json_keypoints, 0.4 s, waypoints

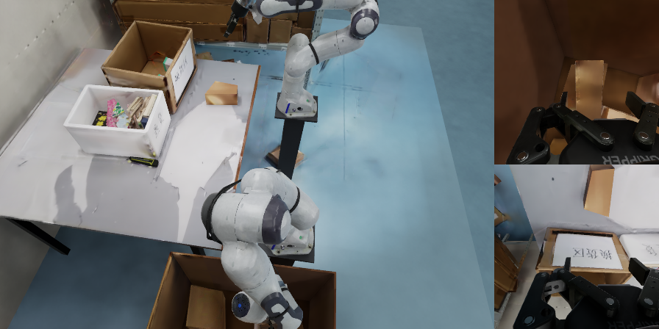R 349 -440 401, 49 1 -87, -2 100 0, 88. L -39 685 -68, -41 -12 -90, -24 97 -2, 88. Camera 59 884 1256, 8 -55 -83, -99 -14 0
{"right": {"points": [290.0, -441.8, 505.1, 350.0, -494.4, 400.3, 348.0, -386.3, 400.8]}, "left": {"points": [11.2, 699.1, 39.8, -51.4, 737.2, -69.5, -25.9, 632.2, -67.3]}}

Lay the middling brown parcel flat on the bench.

{"left": {"points": [1.8, 695.1, -24.0, -62.0, 733.4, -132.6, -35.8, 628.2, -131.0]}}
